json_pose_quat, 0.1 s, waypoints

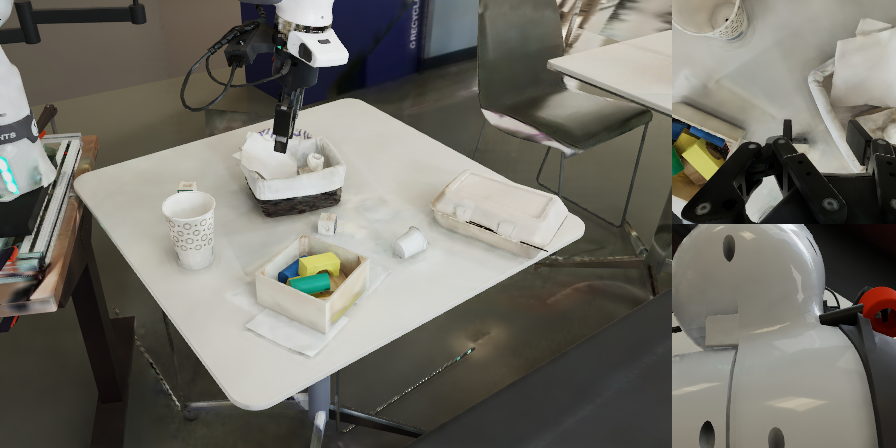R 513 -190 182, -17 5 -98, 30 95 0, 53. Camera 428 -1177 684, 15 81 -57, 99 -17 1
{"arm": {"position": [0.513, -0.190, 0.182], "rotation": [0.090, -0.152, -0.984, -0.012], "gripper": 0.053}}

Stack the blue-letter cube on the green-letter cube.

{"arm": {"position": [0.562, -0.208, 0.169], "rotation": [0.127, -0.154, -0.980, -0.023], "gripper": 0.052}}
